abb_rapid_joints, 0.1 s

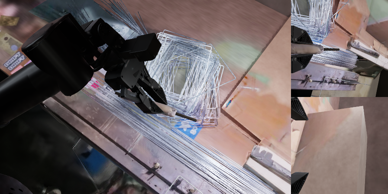R joints 1 -11 -31 -146 -3 67 45, 481 -337 222, 93 25 -28, 26 -96 0, 103. L joints -20 58 -1 -126 12 59 -82, 415 240 175, 17 -62 -77, -96 -29 3, 22. Camera 103 42 882, 39 30 -87, 62 -79 1
T_ROB_R: MoveAbsJ [0.6,-11.1,-30.9,-146.1,-3.2,66.7,44.8], vmax, fine, tool0;
T_ROB_R: g_MoveTo 103.0;
T_ROB_L: MoveAbsJ [-19.6,58.3,-0.9,-126.5,12.1,58.6,-82.3], vmax, fine, tool0;
T_ROB_L: g_MoveTo 22.0;

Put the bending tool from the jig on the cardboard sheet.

T_ROB_L: MoveAbsJ [-41.2,55.3,-17.2,-121.0,10.2,61.4,-86.0], vmax, fine, tool0;
T_ROB_L: g_MoveTo 0.0;
